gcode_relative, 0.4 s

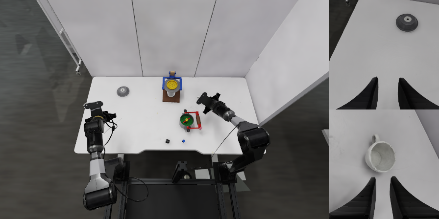R 407 -227 128, 65 2 -76, 64 -55 54, 15. L 239 371 250, 65 18 -74, 25 -97 -1, 22. Camera -151 46 1043, 47 0 -88, 2 -100 1

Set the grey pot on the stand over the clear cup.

T1 G91 G1 X-53.8 Y44.7 Z-6.4 A17.6 B1.2 C4.5 S16.5
T2 G91 G1 X0.0 Y0.0 Z0.0 A0.0 B0.0 C0.0 S22.7
